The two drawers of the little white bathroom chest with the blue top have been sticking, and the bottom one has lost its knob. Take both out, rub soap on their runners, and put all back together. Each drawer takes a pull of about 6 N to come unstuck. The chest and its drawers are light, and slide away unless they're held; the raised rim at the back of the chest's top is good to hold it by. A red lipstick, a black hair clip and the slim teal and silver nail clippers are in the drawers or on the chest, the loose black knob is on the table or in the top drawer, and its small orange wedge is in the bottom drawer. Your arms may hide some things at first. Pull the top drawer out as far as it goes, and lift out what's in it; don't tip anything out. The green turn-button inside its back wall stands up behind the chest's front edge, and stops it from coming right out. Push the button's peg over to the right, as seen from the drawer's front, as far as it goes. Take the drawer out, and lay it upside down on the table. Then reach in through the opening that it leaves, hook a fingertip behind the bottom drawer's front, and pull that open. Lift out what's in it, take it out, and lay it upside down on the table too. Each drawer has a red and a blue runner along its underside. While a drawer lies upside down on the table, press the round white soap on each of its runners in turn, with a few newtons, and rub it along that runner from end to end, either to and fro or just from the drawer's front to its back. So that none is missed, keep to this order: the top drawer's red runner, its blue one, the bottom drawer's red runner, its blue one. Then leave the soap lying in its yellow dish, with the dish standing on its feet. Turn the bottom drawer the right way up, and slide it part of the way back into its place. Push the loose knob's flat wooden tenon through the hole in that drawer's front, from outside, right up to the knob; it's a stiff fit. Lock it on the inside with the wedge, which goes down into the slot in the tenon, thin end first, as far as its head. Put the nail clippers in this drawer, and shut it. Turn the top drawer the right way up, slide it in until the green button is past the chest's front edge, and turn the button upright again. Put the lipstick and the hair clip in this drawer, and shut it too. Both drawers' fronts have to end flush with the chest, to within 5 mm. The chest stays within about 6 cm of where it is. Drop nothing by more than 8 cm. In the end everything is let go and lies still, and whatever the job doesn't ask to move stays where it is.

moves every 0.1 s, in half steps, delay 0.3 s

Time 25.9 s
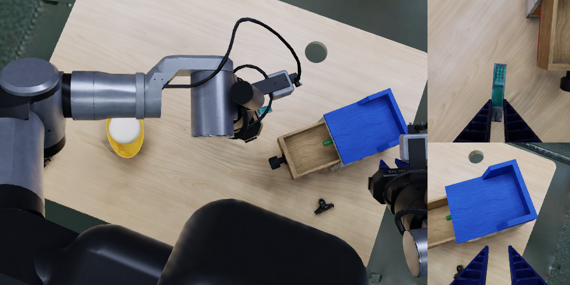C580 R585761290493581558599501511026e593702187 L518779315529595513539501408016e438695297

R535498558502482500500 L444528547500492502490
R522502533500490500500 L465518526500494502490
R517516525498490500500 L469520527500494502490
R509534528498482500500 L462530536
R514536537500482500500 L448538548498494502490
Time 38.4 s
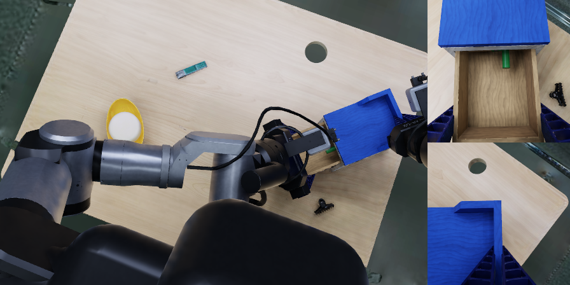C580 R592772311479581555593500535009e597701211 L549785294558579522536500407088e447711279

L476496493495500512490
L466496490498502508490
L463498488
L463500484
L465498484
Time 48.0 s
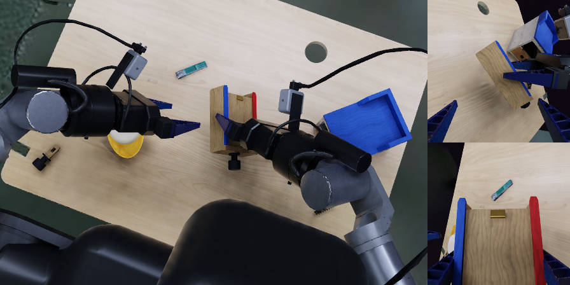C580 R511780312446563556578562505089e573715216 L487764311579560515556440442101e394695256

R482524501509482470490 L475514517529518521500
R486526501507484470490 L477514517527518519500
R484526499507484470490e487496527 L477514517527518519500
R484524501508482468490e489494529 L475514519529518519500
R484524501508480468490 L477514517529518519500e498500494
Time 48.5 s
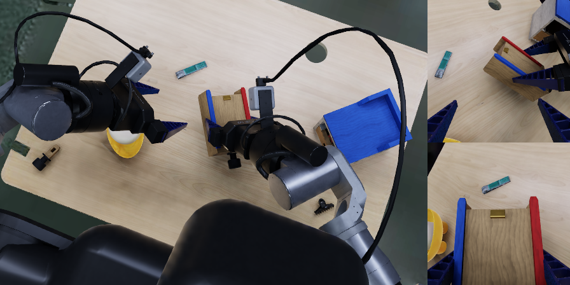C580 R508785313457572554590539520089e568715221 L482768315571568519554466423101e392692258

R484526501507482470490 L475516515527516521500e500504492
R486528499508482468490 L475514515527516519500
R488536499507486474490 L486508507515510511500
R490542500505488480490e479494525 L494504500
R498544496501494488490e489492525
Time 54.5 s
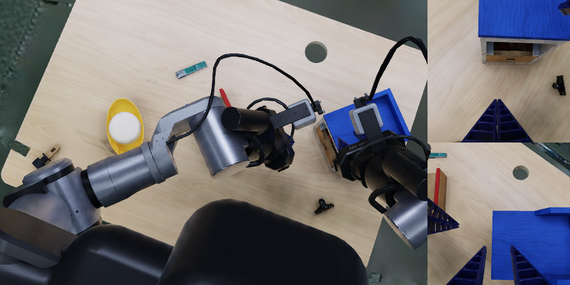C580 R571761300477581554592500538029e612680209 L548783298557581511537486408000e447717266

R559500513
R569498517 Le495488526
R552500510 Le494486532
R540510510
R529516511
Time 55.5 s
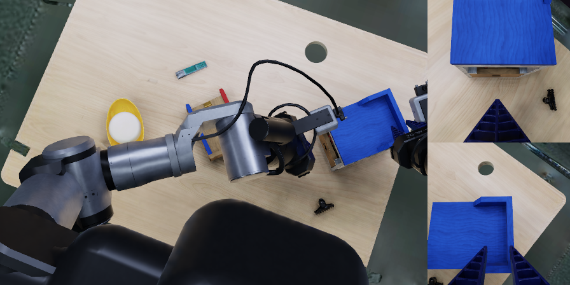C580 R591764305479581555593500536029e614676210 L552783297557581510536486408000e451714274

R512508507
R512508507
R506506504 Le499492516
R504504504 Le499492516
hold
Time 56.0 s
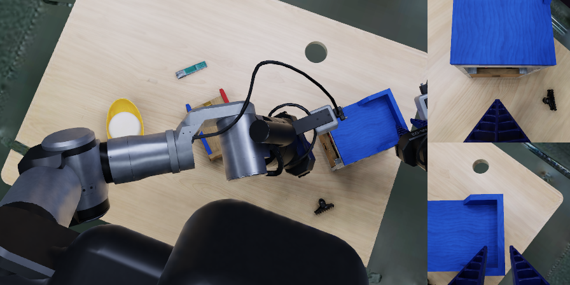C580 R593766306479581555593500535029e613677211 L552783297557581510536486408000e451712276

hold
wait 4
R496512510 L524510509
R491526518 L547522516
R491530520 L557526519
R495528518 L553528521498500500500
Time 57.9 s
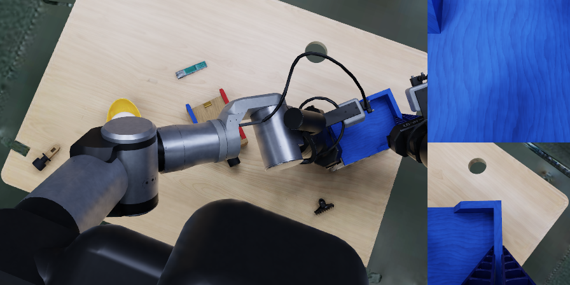C580 R592772311479581555594500535009e610682216 L567794302558581510536485408000e472706278

L492500496500502504500
L484498491498502508500
L476498491496502510500
L472502493495502514500e493486526
L466504492495502516500e497480528
L458506490497504520500
L453508488493502522500
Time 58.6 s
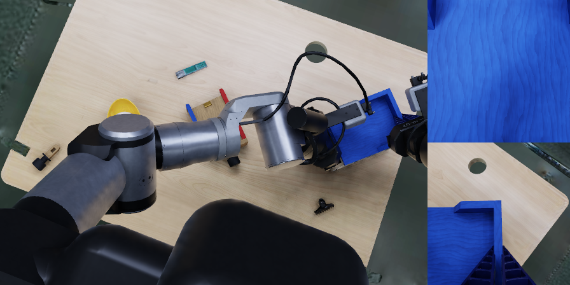C580 R592772311479581555594500535009e610682216 L565792300554584506535484408000e471704280

L449510488491502526500
L458514492495502518500
L472518497498500510500
L480490499504498500514
L474474497510498494509
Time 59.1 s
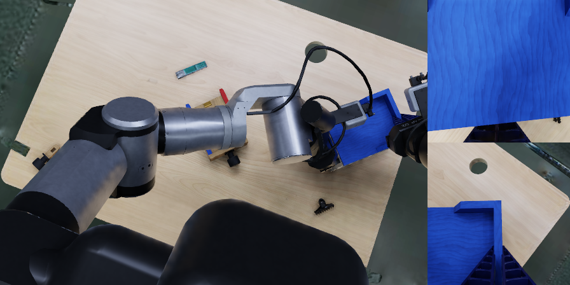C580 R591772311479581554593500536009e610682216 L558791297542591501534485407000e471701285

L484470491508502492500
L489478483513502487510e449506514
L486484489517498483511e442512505
L481494481513502487506
L491492484513502487533
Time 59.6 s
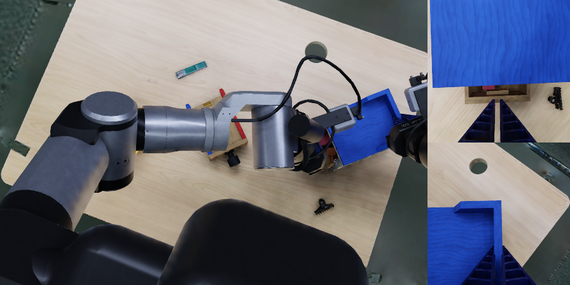C580 R591772311479581554593500536009e610682216 L553787298548587511536493407015e461704286

L488496489513500487532
L489496487511498486519
L494504492506498492540
L504510494500500498540
L506506500500500500538
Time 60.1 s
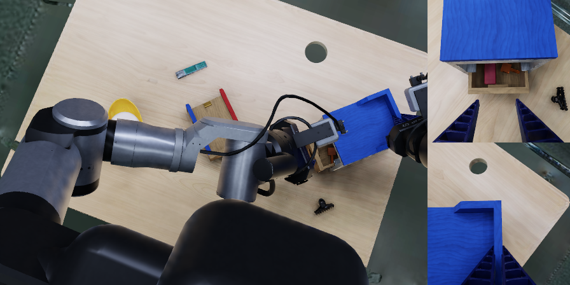C580 R591772311479581554593500536009e610682216 L550785296557580522536500407050e452707285

L504502500500500500519
L502498500500502500507
hold
hold
hold
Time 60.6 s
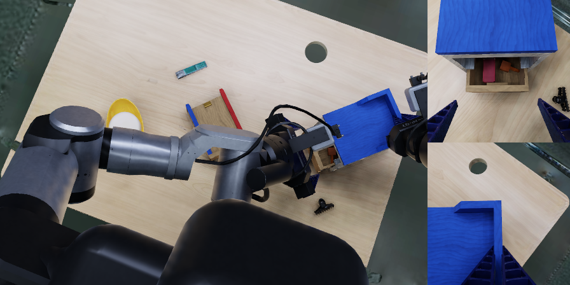C580 R591772311479581555593500536009e610682216 L551787295557579521536499407101e451708282

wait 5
L518524507502500496500
L533548514504500492500
L527552513
L519546511
L514526509
L506514504
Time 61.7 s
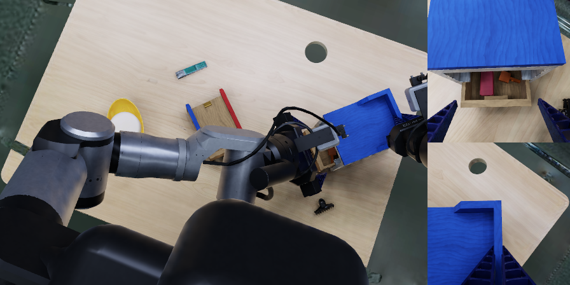C580 R592772311479581555593500536009e610682216 L556793297560577522535500406101e455709280

L502506502500500502460
L502502498500500500460
L502500500500500500460
L500500500500500500460
L500500500500500500460
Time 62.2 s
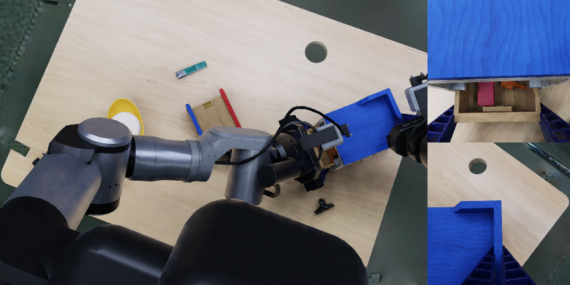C580 R592772311479581555593500535009e610682216 L558797298560577523535500406088e460710279

L486500493
L473500489
L467502484
L467502484
L467502484
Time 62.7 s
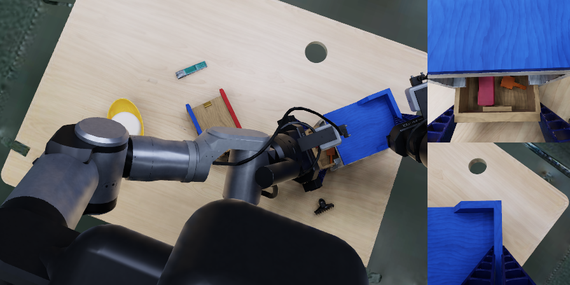C580 R592772311479581555594500535009e610682216 L556797297560577523535500406088e457710279

L467502484
L467504484500498496490
L467506484502498492490
L467508484502498492490e457508482
L465508484502498492490e459508480
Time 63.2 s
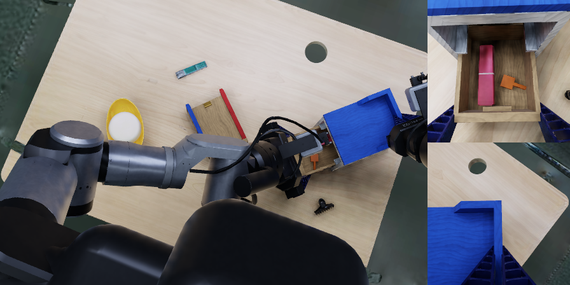C580 R592772311479581555594500535009e610682216 L547797294561576523535501406088e447712277

L479506489
L492506496
L498502500498500500516
L498502500498500500516
L498502500500500502512
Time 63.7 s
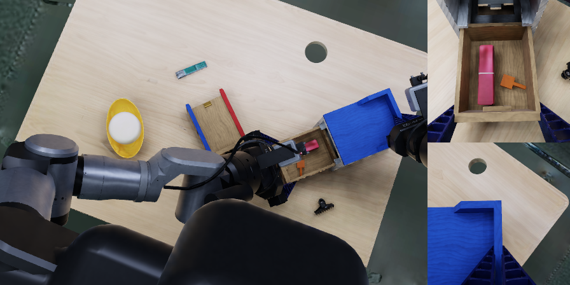C580 R592772311479581555594500535009e610682216 L541798291565572525536501407088e440714274

hold
hold
hold
hold
L498480498500500502495
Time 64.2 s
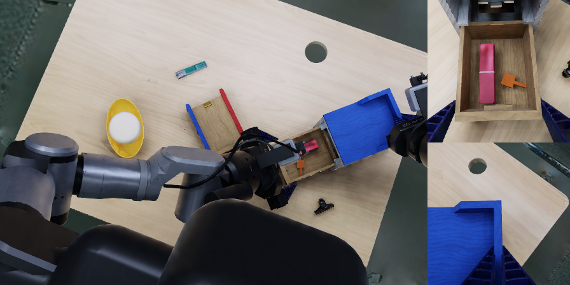C580 R592772311479581555594500535009e610682216 L541798291564573525536500407102e439713274

L494464496498500504495
L496462498
L496470500
L496476500500500502500
L496480500
L498484500
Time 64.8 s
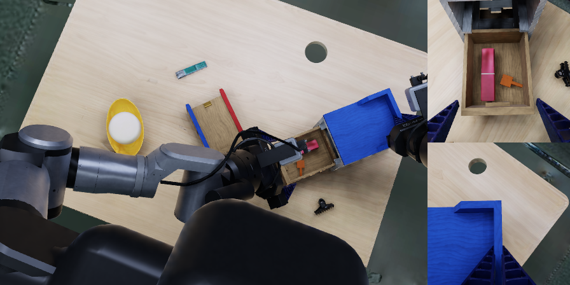C580 R592772311479581555594500535009e610682216 L540792291563574524536500407097e438711277

L500490502496500510482
L504490504493500520482
L514484507495500518491
L512488503495500514500e533494514
L506494504498500508500
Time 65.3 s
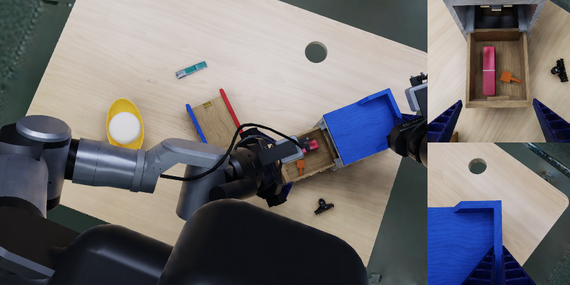C580 R592772311479581555594500535009e610682216 L539788291555581521536500407080e439709281

L502498506
L500500504
hold
hold
L511500513512498505460
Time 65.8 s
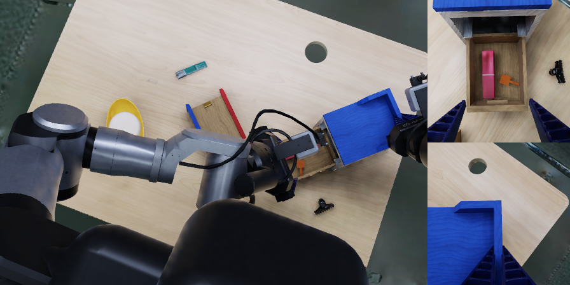C580 R592772311479581555594500535009e610682216 L541787291551584519536500407080e445708283

L521500519520498507460
L521500511516498507468
L509510512514498507479
L506514508512500505488
L502518504510498506495
L502516504508498504500
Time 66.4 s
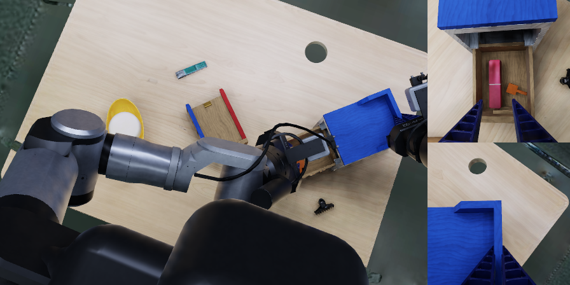C580 R592772311479581555594500535009e610682216 L545787294546583531536515408029e452709281

L502514504508500504500
L500516506510498504500
L502512500506498502500
L498508498
L498504502
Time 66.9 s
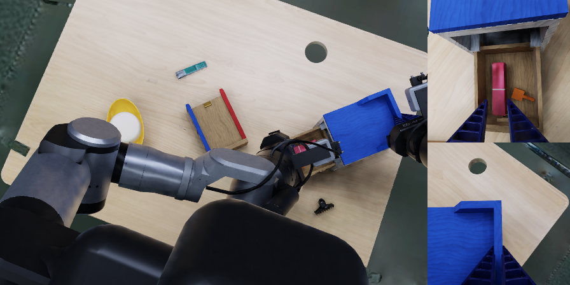C580 R592772311479581555594500535009e610682216 L546791295543582539537523410026e456711279

hold
hold
hold
hold
L506512502502502500500
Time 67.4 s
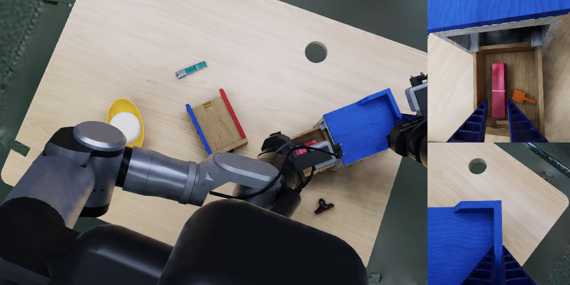C580 R592772311479581555594500535009e610682216 L546792296543582539537524410026e458711277

L512526507
L510528508
L509524514
L506512508500500502493
L500502504500500502493
L500500502500500500486
L500500502500500500487
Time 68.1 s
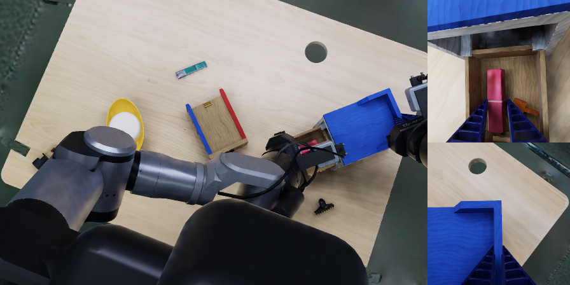C580 R592772311479581555594500535009e610682216 L548797297542582539536524410023e461711276

L500500502500500500487
L500500502500500500493
L500500502500500500493
L498476502500500500493
L496452500
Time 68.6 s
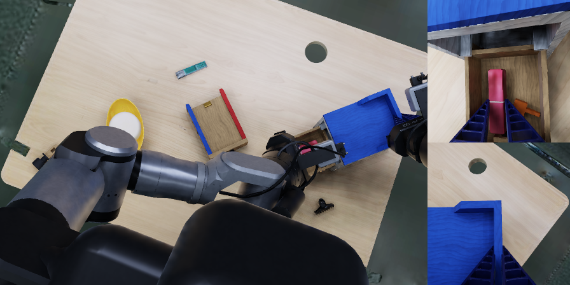C580 R592772311479581555594500535009e610682216 L548797297542582539536524410021e461711276

L500438500
L500438498
L502464500
L502488502e501492512
Le502494508
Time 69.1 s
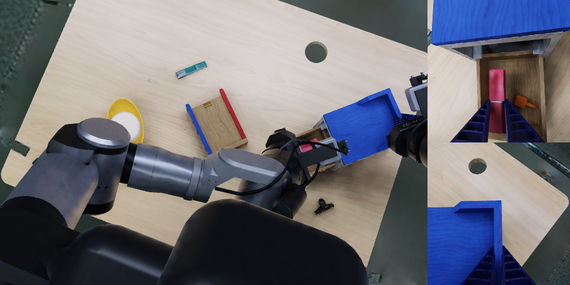C580 R592772311479581555594500535009e610682216 L547786297542582539536524410020e459710279

hold
hold
hold
R500500500500500500518 L485498523494504500490
R500500500500500500518 L470496551488506499490
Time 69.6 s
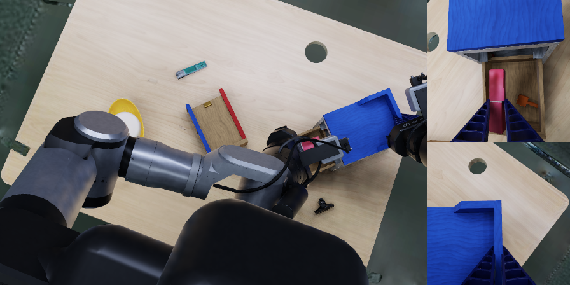C580 R592772311479581555594500535009e610682216 L547785297542582539536524410020e456707283

R500500500500500500513 L465492566490504500490
R502478490 L471490559488504497490
R507456480 L469492559486506499490
R505450480 L467492564490504500490
R483458469494504500500 L475514561490502500490
R464464458488510497500 L481538553488504499490
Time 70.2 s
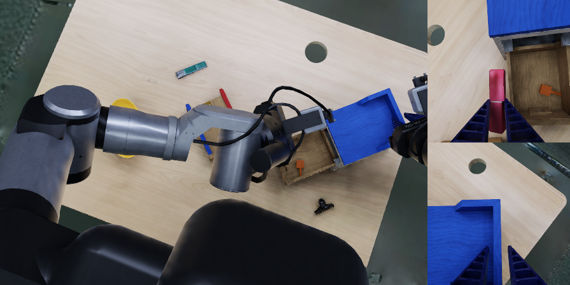C580 R593767309480581555594500535025e612679214 L538784311545586524529511405020e449701291

R462470464492506496500 L484536547492502500490
R454490466494504498500 L491542528
R446506457490508498500 L506550508498500502490
R440510455490506498500 L508552500
R438510455492506498496 L500538506
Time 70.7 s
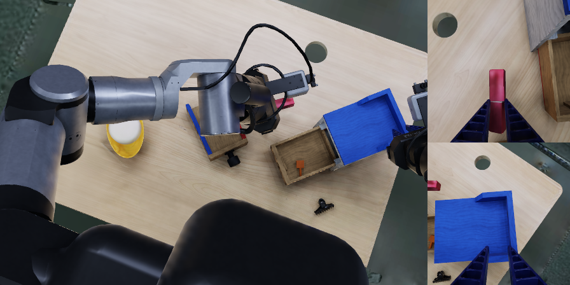C580 R588760300486585550596499528025e615674210 L535791322546587517527505404020e449698294

R438514453490506498500 L498528504
R438514455490506500500 L498524500
R438520465490508500500e476550509 L498516498498500500516
R433526473490508498500e465562518 L498506498500500500516
R435524479490508498500 L498502498500500500510
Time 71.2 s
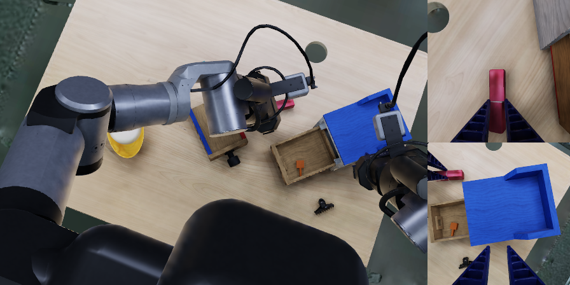C580 R574763289493590544598498520022e612680210 L536801322546588516526504404019e454700292

R440534491490506498500 L492476494
R442540507492506498500 L484450493
R447542509490508498500 L486442493
R455548510490508498500 L478450497500500496500e444494505
R461556514490510496500 L462458506500496494500e434496501
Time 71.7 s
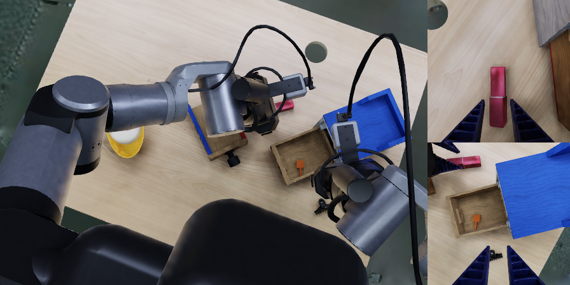C580 R557772286499594535599497512022e601694218 L534795321545588516527503404034e449699293

R465556510490510496500 L455466510498494494500
R480560509490508496500 L460464508500496492500
R496566508490508496500 L462464506500496492500
R500560506492508496500e459522510 L466468506500496494500
R500540504494504498500e470518505 L478476503
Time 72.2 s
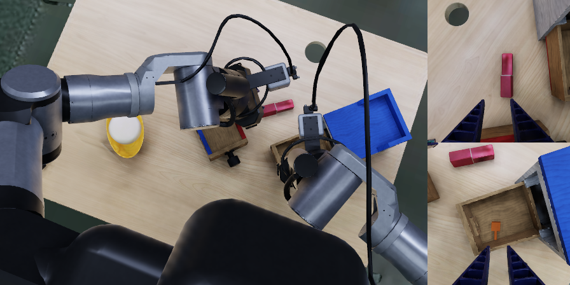C580 R548785288504596527600495505022e589703226 L525785323549585517530502405034e436696295

R498518500 L480482503498498496500
R500504500 L480482503498496496500
R496502500 L480484507
R496502500 L484486501500498498500
L486488503
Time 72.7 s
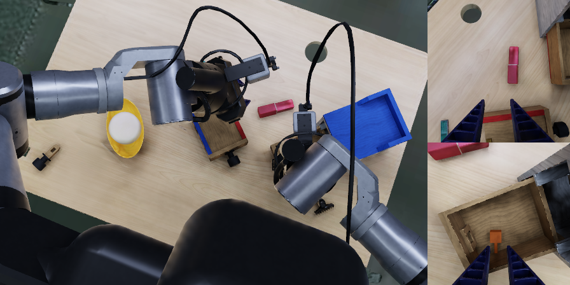C580 R549793290507597523600493502022e583706229 L518779325552583519533501406034e426692295

L488490501500500498500
L490490502
L488492501500498498500
L490492502
L494496502
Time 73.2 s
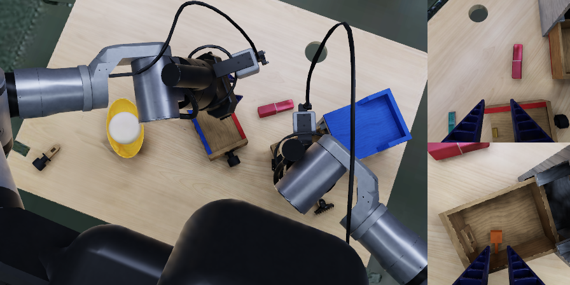C580 R549794290506597523600493502022e583706229 L514776325553582519533501406034e421690295

hold
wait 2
R500514504
R498528508500502498500
R502530506
R502528504
